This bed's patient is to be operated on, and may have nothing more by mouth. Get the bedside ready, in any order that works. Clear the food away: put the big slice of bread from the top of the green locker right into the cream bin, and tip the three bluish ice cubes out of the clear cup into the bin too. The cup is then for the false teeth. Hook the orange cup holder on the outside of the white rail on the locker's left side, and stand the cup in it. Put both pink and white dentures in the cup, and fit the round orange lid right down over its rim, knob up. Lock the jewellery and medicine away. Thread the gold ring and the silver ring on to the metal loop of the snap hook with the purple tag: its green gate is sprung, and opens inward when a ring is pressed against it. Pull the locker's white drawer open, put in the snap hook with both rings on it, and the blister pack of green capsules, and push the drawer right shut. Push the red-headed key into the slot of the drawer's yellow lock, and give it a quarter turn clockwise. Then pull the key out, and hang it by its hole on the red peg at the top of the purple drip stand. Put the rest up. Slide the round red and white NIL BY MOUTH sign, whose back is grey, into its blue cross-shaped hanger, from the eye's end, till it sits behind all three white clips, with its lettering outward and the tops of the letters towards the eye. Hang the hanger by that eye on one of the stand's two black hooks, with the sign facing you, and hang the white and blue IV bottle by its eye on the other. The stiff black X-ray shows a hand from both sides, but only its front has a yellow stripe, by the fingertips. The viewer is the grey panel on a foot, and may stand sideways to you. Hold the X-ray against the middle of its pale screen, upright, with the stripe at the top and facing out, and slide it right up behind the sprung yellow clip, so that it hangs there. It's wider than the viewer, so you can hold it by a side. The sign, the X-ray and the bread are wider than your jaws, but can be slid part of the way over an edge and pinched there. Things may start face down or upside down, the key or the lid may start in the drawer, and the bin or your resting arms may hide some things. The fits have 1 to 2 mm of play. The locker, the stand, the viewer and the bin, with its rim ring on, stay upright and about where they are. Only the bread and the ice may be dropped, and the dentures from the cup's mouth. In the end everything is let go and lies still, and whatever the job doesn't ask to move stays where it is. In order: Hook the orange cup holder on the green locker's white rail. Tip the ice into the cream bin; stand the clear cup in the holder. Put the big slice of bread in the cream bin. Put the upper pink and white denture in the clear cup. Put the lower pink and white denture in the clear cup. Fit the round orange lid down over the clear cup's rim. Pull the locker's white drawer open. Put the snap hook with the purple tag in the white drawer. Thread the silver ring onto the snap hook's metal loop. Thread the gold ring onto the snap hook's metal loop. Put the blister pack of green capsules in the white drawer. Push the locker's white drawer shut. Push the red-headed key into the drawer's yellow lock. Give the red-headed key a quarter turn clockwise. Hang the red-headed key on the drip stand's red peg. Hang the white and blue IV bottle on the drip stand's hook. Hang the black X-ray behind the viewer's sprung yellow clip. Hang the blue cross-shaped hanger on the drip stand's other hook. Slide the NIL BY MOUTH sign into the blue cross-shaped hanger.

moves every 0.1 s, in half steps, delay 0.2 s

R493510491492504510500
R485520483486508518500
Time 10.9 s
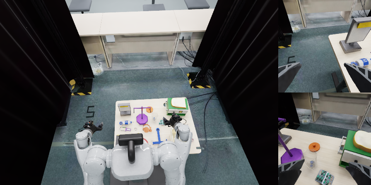C556 R560796382473557578595503531079e556783261 L406800372514561578598500482079e424782250

R478522480483508521500
R474524479480508522500
R471524480487506516500
R483512489488504508500
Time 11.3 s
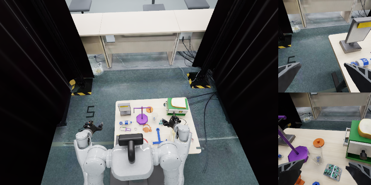C556 R556801377469563572595520523079e555784260 L406800372514561578598500482079e424782250

R480510486483504506500e659418462
R465514480471502502500e722386476
R443534458455498495500e742366508
R420548440439496485500e726374559
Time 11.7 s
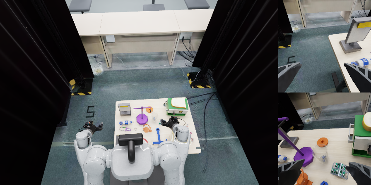C556 R554800378468562572595525520079e561780259 L406800372514561578598500482079e424782250

R404554428430492475500e701388616
R397558418425488462500e674402668
R396556409422482452500e649404720
R411554404423480444500e619408738
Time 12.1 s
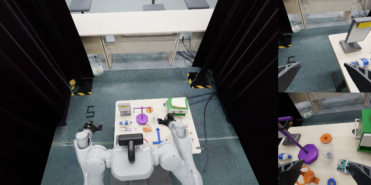C556 R543801378469572563595526516079e583770266 L406800372514561578598500482079e424782250

R436552401427480439500e580422738
R466546407434480437500e551424720
R490534423446482440500e534406703
R507514455465486452500e520404663
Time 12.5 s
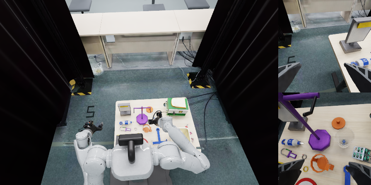C556 R525806370476590537597519518079e595762292 L406800372514561578598500482079e424782250

R509502482481492467500e508414621
R507494503494496483500e502450565
R506492513503498493500
R502498505
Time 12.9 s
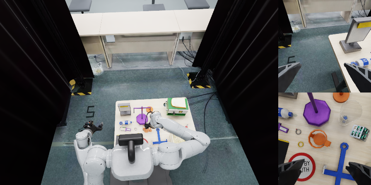C556 R525808363495598520597501523079e598751315 L406800372514561578598500482079e424782250

hold
hold
hold
R485518505500500500460
R471538508502498501460
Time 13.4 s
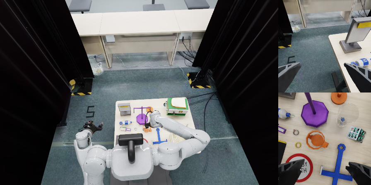C556 R525808364496598520597500523079e597751317 L406800372514561578598500482079e424782250

R448568505501494503461
R431590505501492503480e457540528
R433590501499492502492e456534530
R446576507502492501500
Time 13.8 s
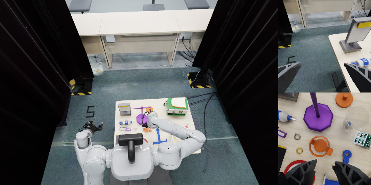C556 R516820366494597523597500526027e591757320 L406800372514561578598500482079e424782250

R459554505
R472540495500496500500
R486520499
R496510494e499494508
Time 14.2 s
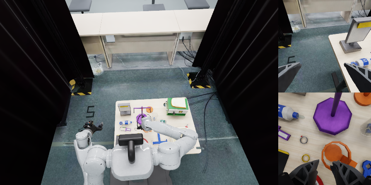C556 R507831369493596526595499530026e585762323 L406800372514561578598500482079e424782250

Re503492508
R504500501
hold
hold
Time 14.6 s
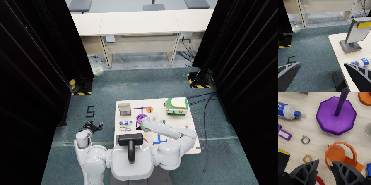C556 R506832368492596525595500531026e584763324 L406800372514561578598500482079e424782250

R503526503498494499500
R503552508498488499500
R502556507498492499500
R499550504
R498530499
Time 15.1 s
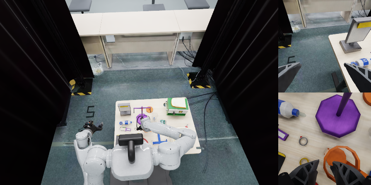C556 R506838370491596525594500535026e583763324 L406800372514561578598500482079e424782250

R500512496
R500502496
hold
hold
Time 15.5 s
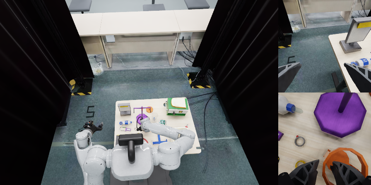C556 R506843370491597524594500535026e582765324 L406800372514561578598500482079e424782250

hold
hold
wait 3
R500500500500500500474
R499500502500500500474
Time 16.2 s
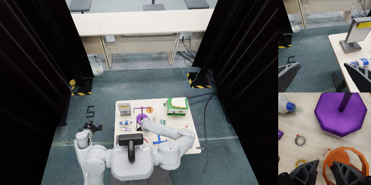C556 R506843370491597524593500536026e582765324 L406800372514561578598500482079e424782250

R499500502500500500488
hold
hold
hold
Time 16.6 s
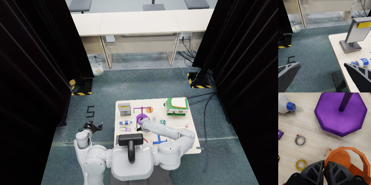C556 R506843370491597524593500536005e582764324 L406800372514561578598500482079e424782250

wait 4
R500476500
R500452500
R509438510506496500496
R524440516508492501496
R552432521513490501496
R573420529518486503496
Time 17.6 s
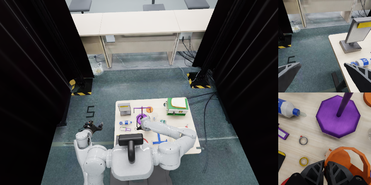C556 R508833370490596525592499538005e587759323 L406800372514561578598500482079e424782250

R578418531518488503496
R577422528514494503496
R567440544509496506496
R563456564506500507496
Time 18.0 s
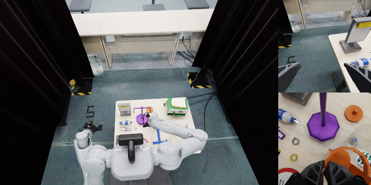C556 R520820375485593533589498545005e597749318 L406800372514561578598500482079e424782250

R567470587499506513496
R572476602494510519496e509468506
R562482610494510515496e493484528
R545486608496508509496
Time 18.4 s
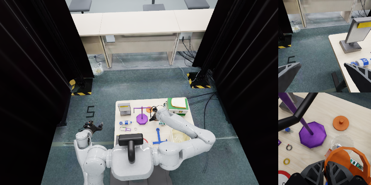C556 R533812390474591532589510545005e602740316 L406800372514561578598500482079e424782250

R513500598498502506496
R503514589
R495536578498498499496
R499552568496498499496e452502563
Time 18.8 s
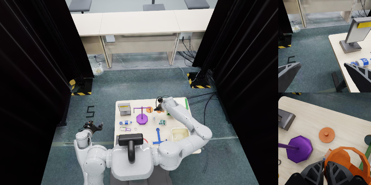C556 R539812410472591531589514543005e597741325 L406800372514561578598500482079e424782250

R505554543493498486496e456492558
R515546527494496472496
R509528516495496474496
R508516507493498480496
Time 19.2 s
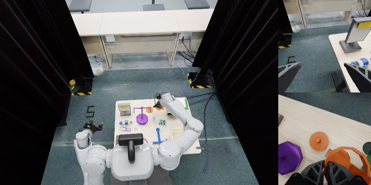C556 R541823420480595526590507544005e588742335 L406800372514561578598500482079e424782250

R504504506496498490496e487476523
R502496505
R500496504
hold
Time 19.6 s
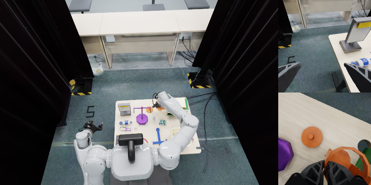C556 R542825421488597522589500545005e584740340 L406800372514561578598500482079e424782250

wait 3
R522506498
R545512494499502502496
R543520495
R520522499
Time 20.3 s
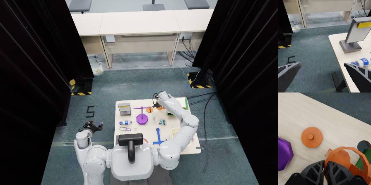C556 R545826420487597522589501545005e584739340 L406800372514561578598500482079e424782250

R503524497e496486509
R502526494e494484510
R504518500
R502518501
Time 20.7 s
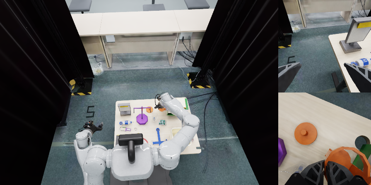C556 R547831420487597522590502544005e585738340 L406800372514561578598500482079e424782250

R502512501
R501508496
R501504496
R501504496
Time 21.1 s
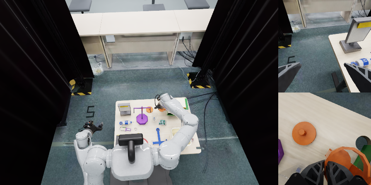C556 R547832421488597523590501544005e584738341 L406800372514561578598500482079e424782250

R501502496
R501502496
R503502497
R503504497
R503502499
R501502498
R501502498
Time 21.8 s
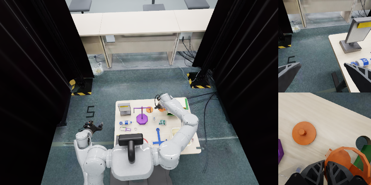C556 R547833421488597522590501544005e584738341 L406800372514561578598500482079e424782250

R501502498
R503502499
R503502497500500500520
R501502498500500500520
R503502499500500500514
R503502499
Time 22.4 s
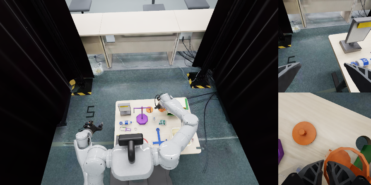C556 R547833421488597523590501544016e584738341 L406800372514561578598500482079e424782250

R501502496
R501502496
R503504499
R503504499
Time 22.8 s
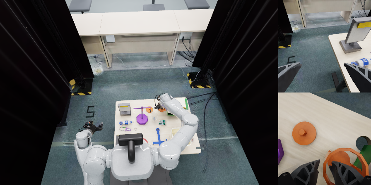C556 R547833421488597523590501544023e584738341 L406800372514561578598500482079e424782250

R503502497
R501502496
R501502498
R503502499
R503502497
R501502496
hold
R503502499
R503504499
R503502497
R501502498
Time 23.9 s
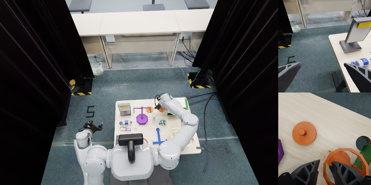C556 R547833421488597523590501544023e584738341 L406800372514561578598500482079e424782250

hold
R501502498
R501502498
R501502498
R504480491500500500514
R506456485500500500514
R503448482507496505508
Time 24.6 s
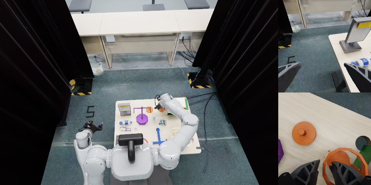C556 R547832420488597522590501544027e585738340 L406800372514561578598500482079e424782250

R495454474514490508500
R485476451525482512500e563474434
R471490437536474518500e567478417
R467506414539468520500
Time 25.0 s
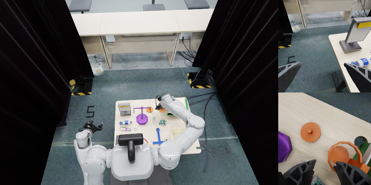C556 R545823415480592533586501551037e594734331 L406800372514561578598500482079e424782250

R463512404543466521500
R468528406535472520500
R475538417528476517500
R485534440519484512500
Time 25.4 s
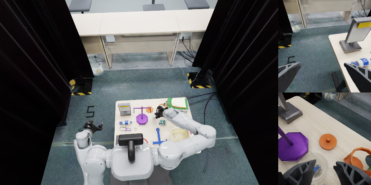C556 R537823400457573553572493569037e604731316 L406800372514561578598500482079e424782250

R492530456510490506500
R497514480506496502500
R504510491
R503502499
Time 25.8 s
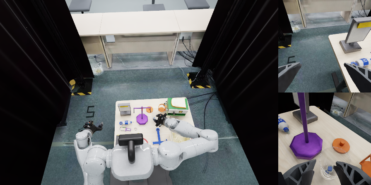C556 R534828392448564556566489574037e606732312 L406800372514561578598500482079e424782250

R503502499
hold
R503502499
R503502499
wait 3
R485516511
R467534524
R460536525
R468530522
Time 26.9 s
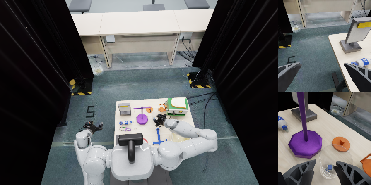C556 R533830394449564557567488573037e605734313 L406800372514561578598500482079e424782250

R484516513
R492504503
hold
R496500500
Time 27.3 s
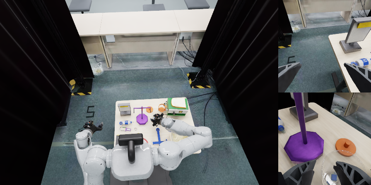C556 R528835397448564557566489574037e601738319 L406800372514561578598500482079e424782250

R496500500
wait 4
R500498500500500500462
R500498500500500500462
R500500500500500500477
hold
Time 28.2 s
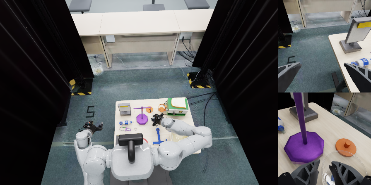C556 R528835397448564556566489574014e601739319 L406800372514561578598500482079e424782250

hold
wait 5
R500474500
R500446500
R511430500503494497496
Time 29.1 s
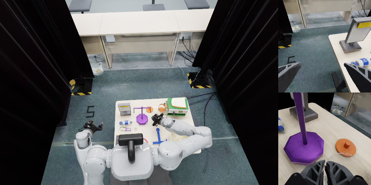C556 R528834396448565556566489574005e602737318 L406800372514561578598500482079e424782250

R519428495505490493496
R545442479509480482496
R561450466515470474496
R585456450516462465496
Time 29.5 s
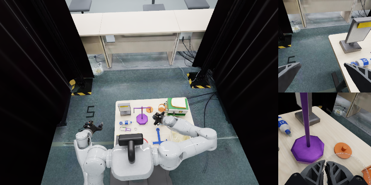C556 R531821393447566553558483580005e606730310 L406800372514561578598500482079e424782250

R594452441517456462496
R601452441520456461496
R600452443520454461496
R601460441518454460496
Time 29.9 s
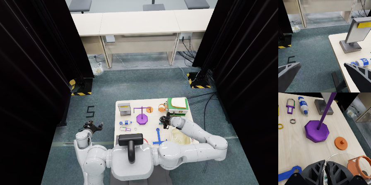C556 R547815382450574545527464589005e610722296 L406800372514561578598500482079e424782250

R601464441518456460496
R600472438518454460496e487444430
R600478438518454460496e481440439
R602488428514454458496
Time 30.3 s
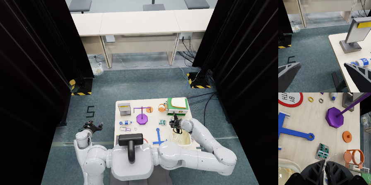C556 R569806368459582539475449582005e609712276 L406800372514561578598500482079e424782250

R600490432515456461496
R587492444519462462496
R574496448520468465496
R545500462527480470496
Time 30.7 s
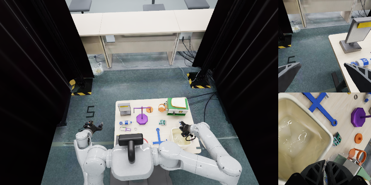C556 R589804355472588538435454560005e605704264 L406800372514561578598500482079e424782250

R529508475534490473496e473474459
R507514483539496477496e479482470
R499520480539500479496
R493520484540500481496
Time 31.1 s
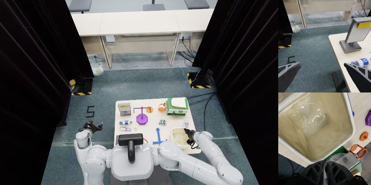C556 R597805351487581557419458541005e600700255 L406800372514561578598500482079e424782250

R494516489540500481496
R491514490536500484496
R492512493534500485496
R494510493534502484496e524536531
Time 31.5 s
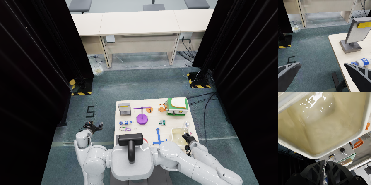C556 R596807349497561579413460528005e600703254 L406800372514561578598500482079e424782250

R494510493534500484496e526544536
R491514490530498484496
R496510494532500485496
R493508497529500488496
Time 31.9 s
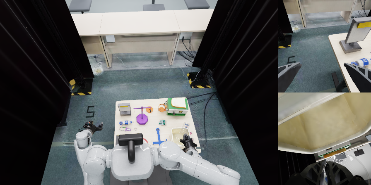C556 R596808347504539592408466518005e604712258 L406800372514561578598500482079e424782250

R494508500524500488496e489566474
R497504503513500494496e482542463
R507500505504504500496
R502496505
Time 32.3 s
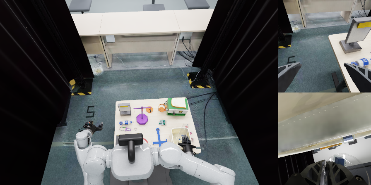C556 R595810346506524597405471513004e605721259 L406800372514561578598500482079e424782250

hold
hold
hold
hold
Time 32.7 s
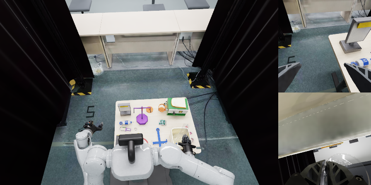C556 R595809347506523597405471513004e604722258 L406800372514561578598500482079e424782250

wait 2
R501496503486500507496
R503490503470500516496
R500478504457498522496e479404472
R503474503447498526496e468396468
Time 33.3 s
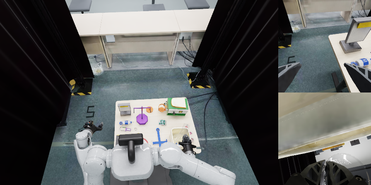C556 R595809348505534594407466517004e603716257 L406800372514561578598500482079e424782250

R500466515455502527496
R490466524464504526496
R470470542476510534496
R457468558486516540496
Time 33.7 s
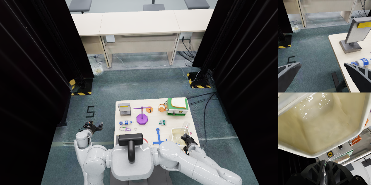C556 R594806349495565575417456533004e600702253 L406800372514561578598500482079e424782250

R439470573489520549496
R431468582491522555496e528528539
R425466586491524555496e531530551
R426470583489524554496
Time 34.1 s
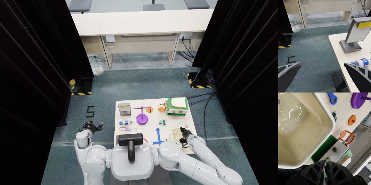C556 R586802359485570570440437549004e601703255 L406800372514561578598500482079e424782250

R426468583489524554496
R428470583489524554496
R429468586491524555496
R433472583489526554496
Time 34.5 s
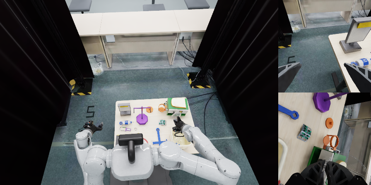C556 R569796377468566568487426566004e607711268 L406800372514561578598500482079e424782250

R434478586484526552496
R436486586481524553496
R447500584478520545496
R459514581474516539496
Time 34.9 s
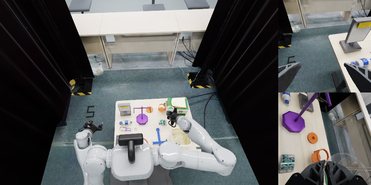C556 R555791394456558568530438573004e610718284 L406800372514561578598500482079e424782250

R469528578469512531496
R481542576464508526496
R488546573464504520496
R494548569467504517496
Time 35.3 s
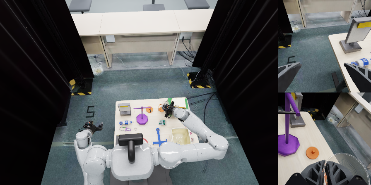C556 R549798409447562558551468580004e608723304 L406800372514561578598500482079e424782250

R496554548478502511496e470540565
R500566526488502504496e475544542
R502578505492502503496
R501576498
